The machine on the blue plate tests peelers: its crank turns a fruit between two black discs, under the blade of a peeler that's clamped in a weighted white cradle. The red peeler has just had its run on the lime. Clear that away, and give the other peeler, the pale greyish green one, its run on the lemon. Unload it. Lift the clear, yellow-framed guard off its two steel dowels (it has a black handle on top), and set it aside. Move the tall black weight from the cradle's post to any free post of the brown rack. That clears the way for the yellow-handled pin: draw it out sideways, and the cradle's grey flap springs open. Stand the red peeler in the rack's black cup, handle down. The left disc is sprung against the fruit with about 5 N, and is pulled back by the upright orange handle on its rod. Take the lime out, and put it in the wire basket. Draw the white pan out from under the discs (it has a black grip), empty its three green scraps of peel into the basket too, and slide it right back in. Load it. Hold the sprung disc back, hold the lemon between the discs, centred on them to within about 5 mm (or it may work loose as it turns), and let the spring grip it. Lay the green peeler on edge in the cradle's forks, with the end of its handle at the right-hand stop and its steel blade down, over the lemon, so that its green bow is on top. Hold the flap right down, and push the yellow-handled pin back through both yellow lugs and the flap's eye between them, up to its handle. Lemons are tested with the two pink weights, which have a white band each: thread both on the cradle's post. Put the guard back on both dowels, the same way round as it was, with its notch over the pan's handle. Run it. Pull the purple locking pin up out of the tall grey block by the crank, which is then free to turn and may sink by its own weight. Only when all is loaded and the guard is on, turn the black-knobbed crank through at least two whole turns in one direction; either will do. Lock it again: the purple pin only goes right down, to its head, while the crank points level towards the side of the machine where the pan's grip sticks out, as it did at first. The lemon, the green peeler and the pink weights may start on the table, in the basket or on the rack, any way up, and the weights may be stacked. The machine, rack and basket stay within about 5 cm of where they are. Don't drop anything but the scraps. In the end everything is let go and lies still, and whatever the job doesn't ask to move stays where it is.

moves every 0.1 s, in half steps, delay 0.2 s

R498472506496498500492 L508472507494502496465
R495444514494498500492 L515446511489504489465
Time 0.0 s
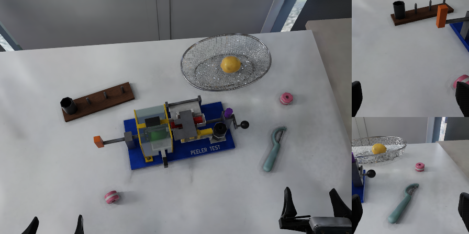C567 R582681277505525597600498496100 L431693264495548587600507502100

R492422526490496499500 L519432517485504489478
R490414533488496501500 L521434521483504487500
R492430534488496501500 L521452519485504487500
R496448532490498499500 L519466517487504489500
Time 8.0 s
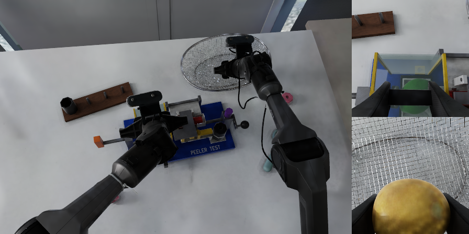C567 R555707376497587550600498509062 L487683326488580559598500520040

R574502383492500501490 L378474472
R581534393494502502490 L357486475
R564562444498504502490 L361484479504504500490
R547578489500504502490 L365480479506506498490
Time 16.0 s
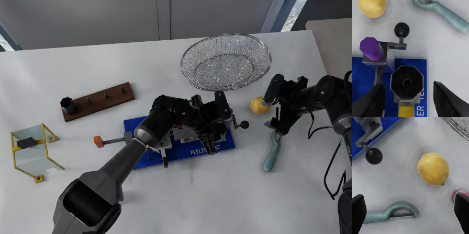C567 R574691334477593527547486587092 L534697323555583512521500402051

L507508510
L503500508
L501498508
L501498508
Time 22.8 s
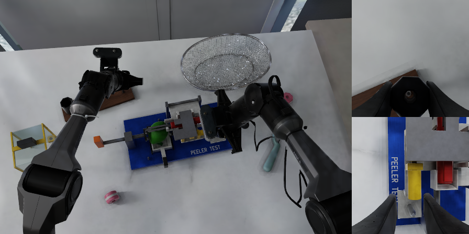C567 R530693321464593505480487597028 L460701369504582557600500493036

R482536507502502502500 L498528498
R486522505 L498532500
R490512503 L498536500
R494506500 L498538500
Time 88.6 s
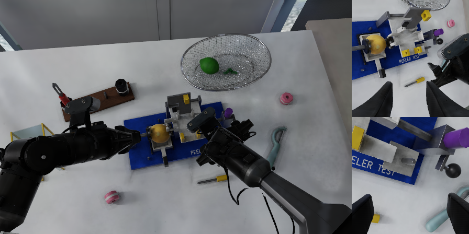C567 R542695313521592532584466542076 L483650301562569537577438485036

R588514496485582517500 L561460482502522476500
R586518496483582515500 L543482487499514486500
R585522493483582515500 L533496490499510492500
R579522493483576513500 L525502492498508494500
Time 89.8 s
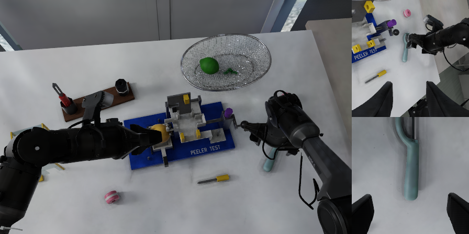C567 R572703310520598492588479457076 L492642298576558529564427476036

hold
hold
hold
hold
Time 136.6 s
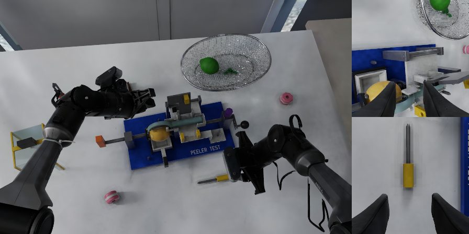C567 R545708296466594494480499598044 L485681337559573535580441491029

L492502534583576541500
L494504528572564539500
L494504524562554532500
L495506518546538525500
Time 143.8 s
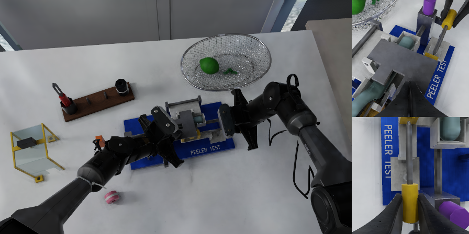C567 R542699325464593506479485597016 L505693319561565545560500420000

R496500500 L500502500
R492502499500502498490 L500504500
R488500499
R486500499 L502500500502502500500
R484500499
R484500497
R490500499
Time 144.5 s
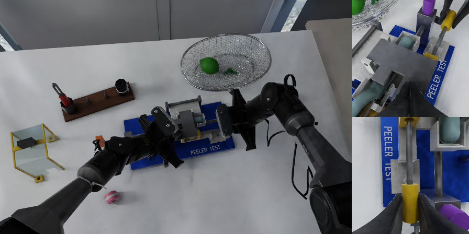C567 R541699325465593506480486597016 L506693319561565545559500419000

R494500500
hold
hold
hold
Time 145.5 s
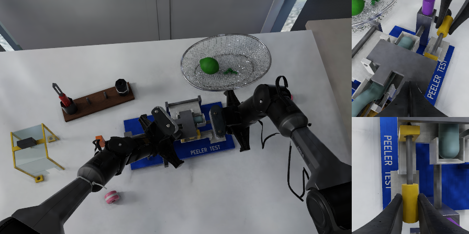C567 R536699324466594507480486597016 L506693319561565545559500419000

R462498498
R462498498
R464498496
R464498496
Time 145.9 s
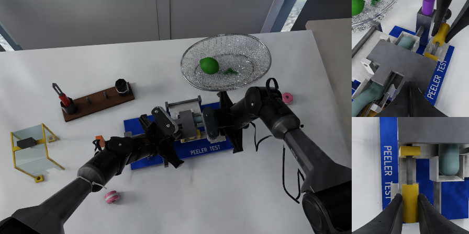C567 R532699323466594507480485597016 L506693319561565545559500419000

R468500496
R472500494498500504490
R480500497
R484500497
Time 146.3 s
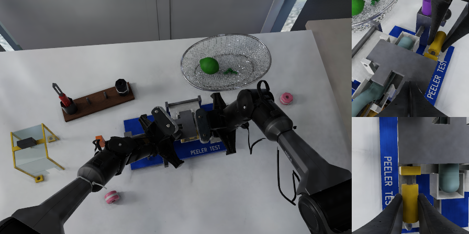C567 R528699323466594508480485597016 L506693319561565545559500419000

R484500497
R484500497
R484500497
R484500497
R486500497
R486500497
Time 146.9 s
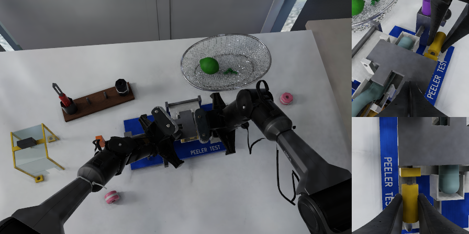C567 R528699323466594507480485597016 L506693319561565545559500419000

R486500497
R486500497
R488500497
R488500497
R488500497
R488500497
R488500497
R488500497
R488500497
R488500497
R488500497
R500502498
R512504499498498504490
R516504503498496506490
R520500505500496506490
R520498505
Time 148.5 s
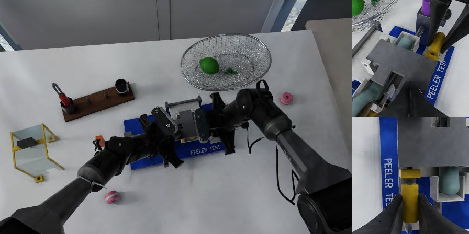C567 R526699322463593506480486597016 L506693319561565545559500419000

R516498505
R510496503
R506496502
R504498500
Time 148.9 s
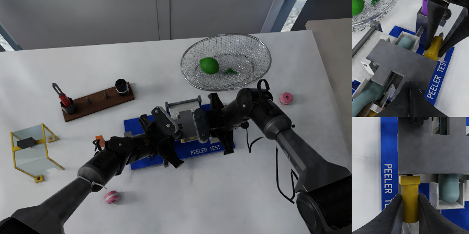C567 R526700323462592505479486597016 L506693319561565545559500419000

R500498498
hold
hold
hold
hold
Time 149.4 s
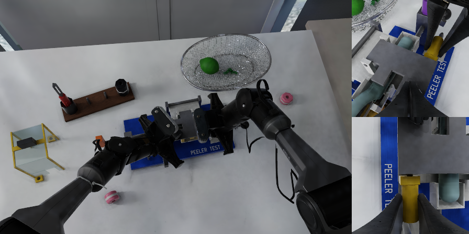C567 R526700322463593505479486597016 L506693319561565545559500419000

R502500498502498498514
R502500498500498498513
R502500498500500500510
R516500505
R524502508
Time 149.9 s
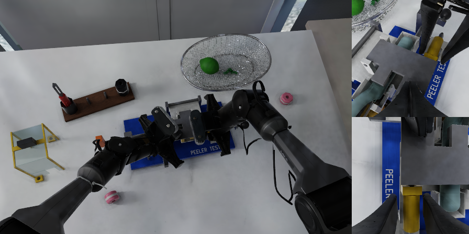C567 R523699321462592505477485596027 L506693319561565545559500419000

R522504505
R526478506 L488482497
R530454504502500498500 L476462494498498500500
R552440503502508500500 L447450489494492502500
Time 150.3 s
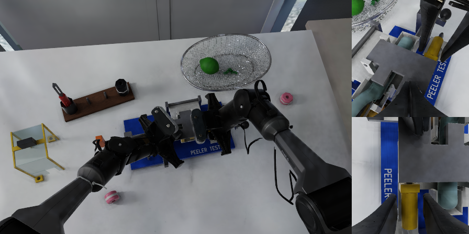C567 R525698323462592507479484597027 L506693319562565545559500419000

R570438501500518504500 L421440487492484503500
R607462521497540510500 L381452488490468503500
R634486541495558516500 L353468486486458505500
R647518552491568519500 L337480485486448505500
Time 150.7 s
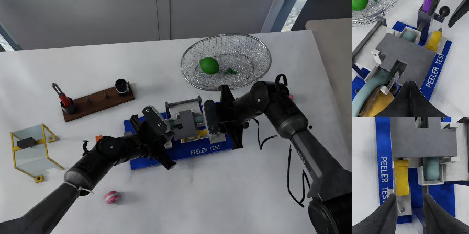C567 R535688325460591513489481597027 L496686316558568545563498422000

R649536558491572521500 L331482485488444505500
R646540568495570522500 L331480483490440503500
R645544576497568522500 L331480483492438503500
R644556573495566522500 L329480483494434504500
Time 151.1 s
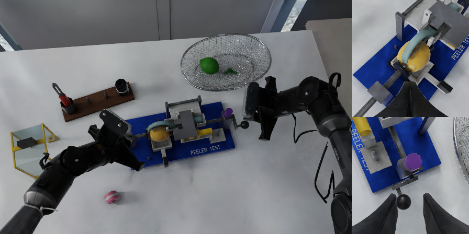C567 R560690334458587527529485595027 L469685312541575552582494443000

R644562571495564520500 L329480483496432506500
R638562567497560520500 L328470489500430506500
R632560563499556518500 L326462493502428506500
R607550551501544514500 L332462491504430506500
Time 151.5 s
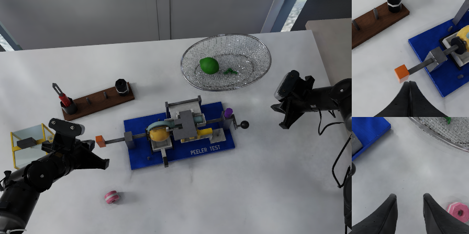C567 R584699345461584539562492578027 L442683308518579559597495477000

R585542542501534512500 L338462490504432506500
R558532530501524508500 L366464493506444506500
R543526523499518508500 L390466497508454507500
R521522509498510506500 L420474497506466504500
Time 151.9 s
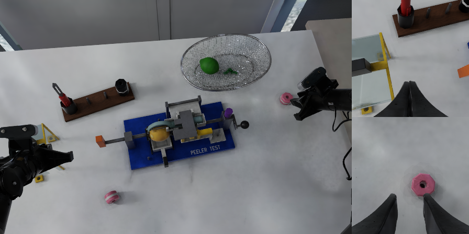C567 R599707352466581547578496563027 L417681305494581559599498513000

R508518501498506504500 L440482496504474504500
R500512498 L462484500504484502500
R500510500 L478484505506490502500
R498512498 L485482509506496502500
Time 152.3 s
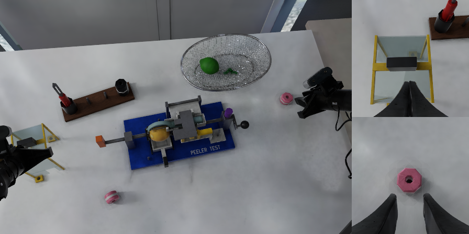C567 R602709353466581549580498559027 L408680303484581556596500528000

R498510498 L487482509508496503500
R498510498 L489482509508496503500
R498510498 L489482509508498503500
R498506498 L489482509506498502500
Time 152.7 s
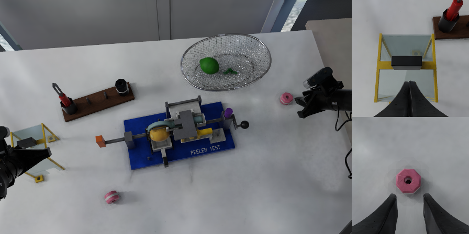C567 R602709353466581549581498559027 L407680303484581556596500529000

R498504498 L491484509506498502500
L495490508
L500496504
hold
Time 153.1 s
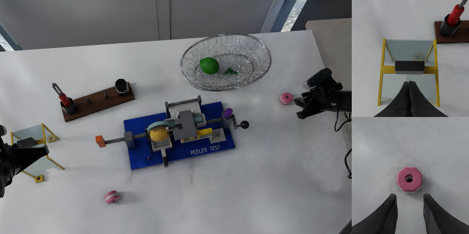C567 R602710352466581548581499559027 L406678304482580558595500530000

hold
hold
R500498500500500500523 L500500498500500500540
R500500500500500500523 L500500498500500500540
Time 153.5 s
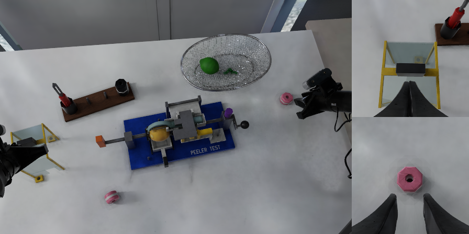C567 R602710352466581548581499559027 L406678304482580558595500530000

R500500500500500500512 L500500498500500500540
L500500500500500500535
L500500500500500500521
L500500498500500500509
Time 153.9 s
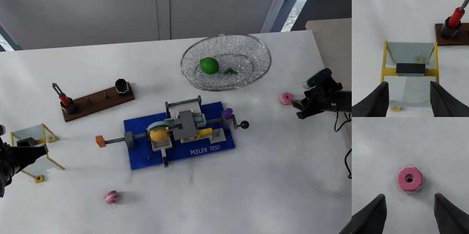C567 R602710352466581548581499559049 L406678304482580558595500530056

hold
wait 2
R491516515500504500500
R482532529502508500500
R479546539502510500500
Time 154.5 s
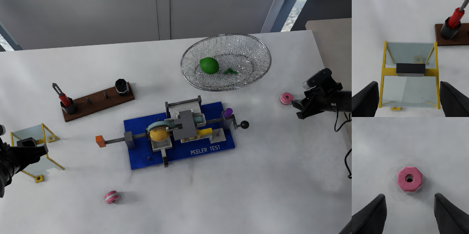C567 R602710353467581548581499558049 L406678304482579558595500530065

R473550544502508500500
R476546535
R482538527500502500500
R489518517
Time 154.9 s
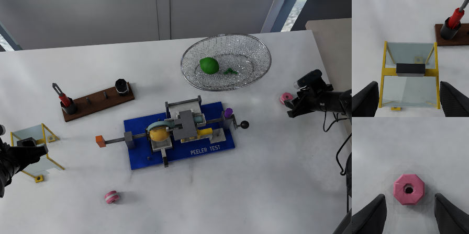C567 R598720357469581549584499555049 L406678304482579558595500530065

R497504514
R501494510
R501492510
R499492510
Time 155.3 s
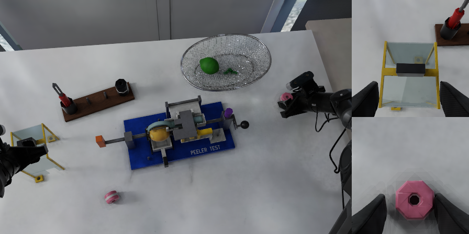C567 R596723358468582548584500555049 L406678304482579558595500530065

R499492510
R499494508
R500496504
hold
hold
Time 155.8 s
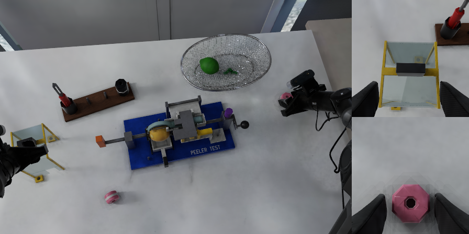C567 R596722359469581550584499555049 L406678304482579558595500530065

hold
R500500500500500500460
R500500500500500500460
R500500500500500500465
R500502500500500500466
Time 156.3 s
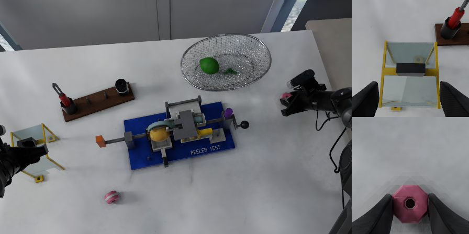C567 R596722359469581550584499555036 L406678304482579558595500530065

R500502500500500500466
R498486494498500502490
R497470490
R474452462496492502490
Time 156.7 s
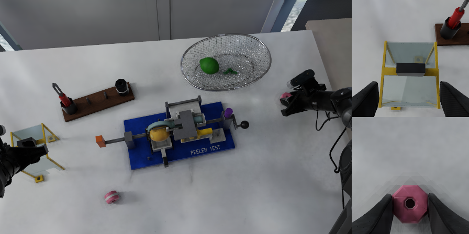C567 R596722359469581550584499554036 L406678304482579558595500530065

R454434439498484500490
R424432407498476500490
R403440389496468500490
R387444384496464500490
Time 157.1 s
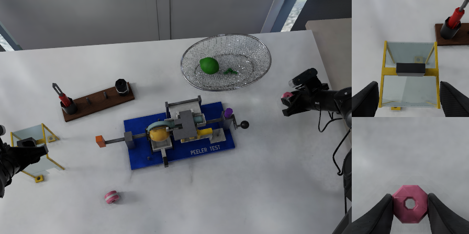C567 R592713353467581549583499556036 L406678304482579558595500530065

R381444386498462500490
R374446396498460500490
R370448401498460500490
R361444421500458500490
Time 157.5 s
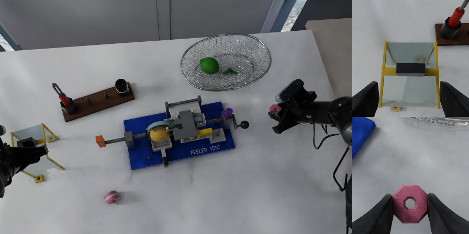C567 R574703337459581542571499571036 L406678304482579558595500530065

R356438437502458498490
R359446453502460500490
R364456461500462500490
R396488473498470500490
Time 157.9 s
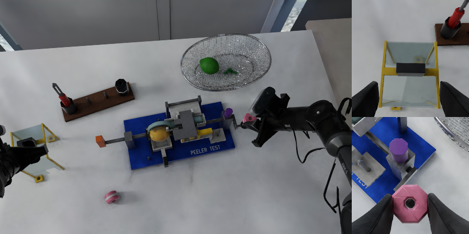C567 R550693327450580533553498585036 L406678304482579558595500530065

R427514477494478498490
R465534486494488498490
R486540493496492498490
R498528498
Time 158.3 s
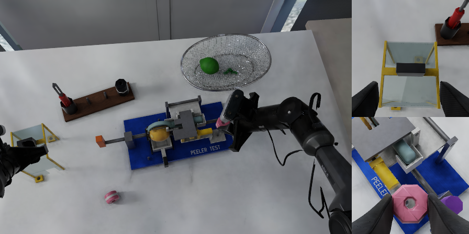C567 R535693324446580524540499592036 L406678304482579558595500530065

R502516496
R502510494
R502508494
R503508492
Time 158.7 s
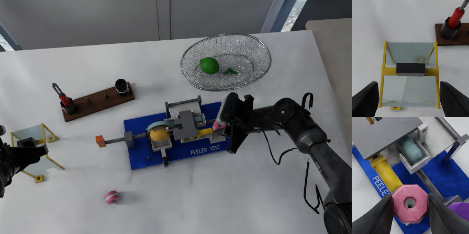C567 R535695324446581523539499592036 L406678304482579558595500530065

R503508492
R502506494
R502504498
hold
hold
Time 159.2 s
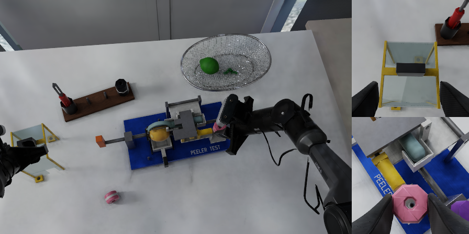C567 R535696323446581523538500592036 L406678304482579558595500530065

R504504500500502500490
R506510498498504500490
R506512500
R506510502
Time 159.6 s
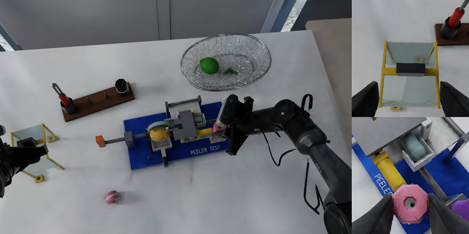C567 R535696323446581523539500592036 L406678304482579558595500530065

R504510502
R504512502
R502514500
R502516498
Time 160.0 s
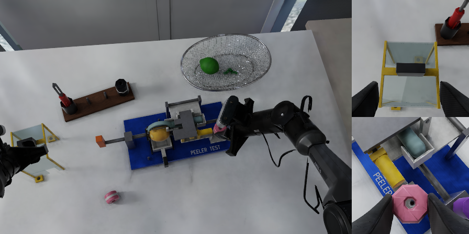C567 R536698323446581523539500592036 L406678304482579558595500530065

R502520498
R502526496
R502528498
R502530496
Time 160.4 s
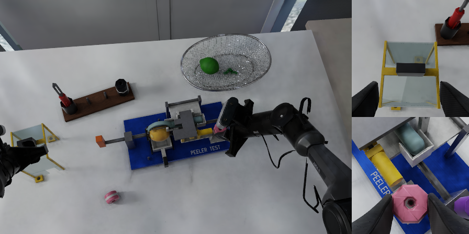C567 R536701323446581524540500592036 L406678304482579558595500530065

R500530498
R500530498
R500524502
R500518504500498498490
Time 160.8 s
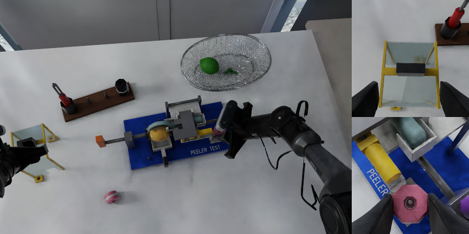C567 R536705324446581524540500592036 L406678304482579558595500530065

R500510504
R500504504
hold
hold
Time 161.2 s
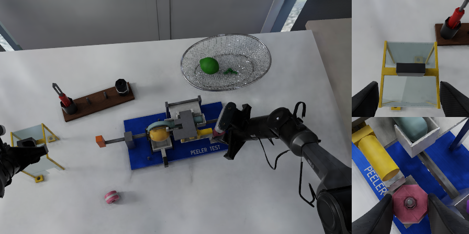C567 R536707324446581523540500592036 L406678304482579558595500530065

R498502502502500500514
R498502502502500500508
R498502502500500500506
hold
hold
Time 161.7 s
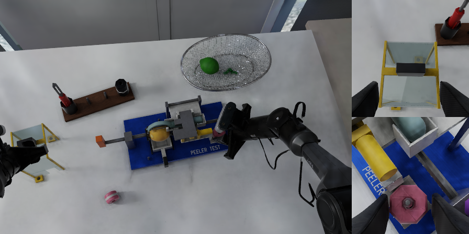C567 R536707324447581524540499592043 L406678304482579558595500530065

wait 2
R515482489
R529468480498500500500
R535458454499492492500
R538456434497482484500
R511476417502462470500
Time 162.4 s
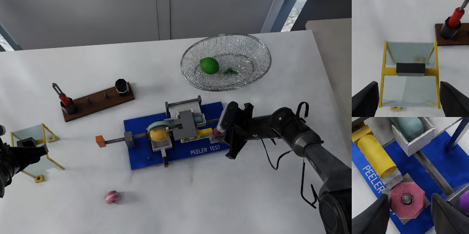C567 R538704323447581525540498592043 L406678304482579558595500530065

R486498409507446458500
R457506419515436453500
R442504430519430455500
R438504442523430457500
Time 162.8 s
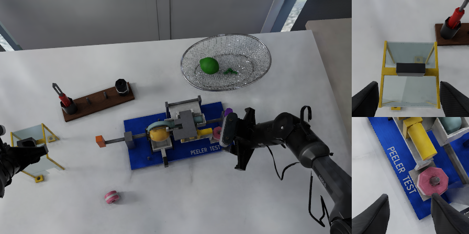C567 R537700311458589516514489598043 L406678304482579558595500530065

R437506448523430459500
R433504452527432460500
R431504455529432462500
R428508459530432464500
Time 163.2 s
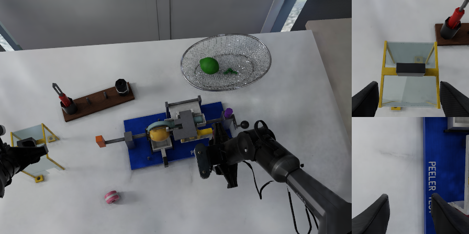C567 R526702301473596512470480593043 L406678304482579558595500530065

R426510463532432466500
R422510465536432468500
R416510466538432470500
R412508466540432473500
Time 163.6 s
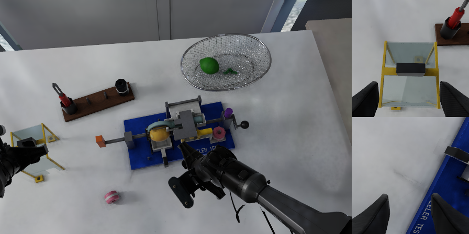C567 R513704293486597519432477569043 L406678304482579558595500530065

R408508468542432473500
R404506468544432475500
R400506467546432477500
R396506465549432481500
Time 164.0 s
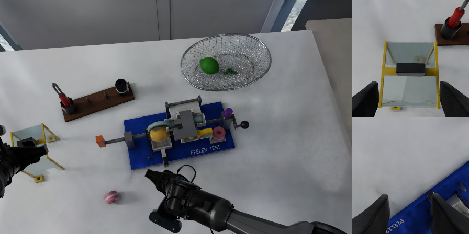C567 R498706286490593534408479532043 L406678304482579558595500530065

R390504465549432483500
R384504464551434485500
R380502464551436489500
R396500469547446493500
